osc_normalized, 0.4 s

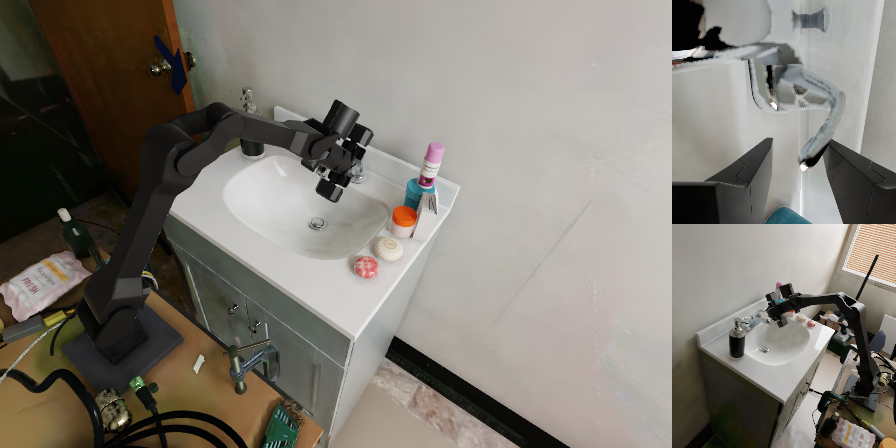R 597 -89 66, 77 -6 -64, 64 -4 77, 29. Camera -51 -436 574, 62 37 -69, 58 -81 9

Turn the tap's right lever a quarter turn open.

[-0.050, 0.006, 0.041, 0.011, 0.011, 0.002, -0.65]
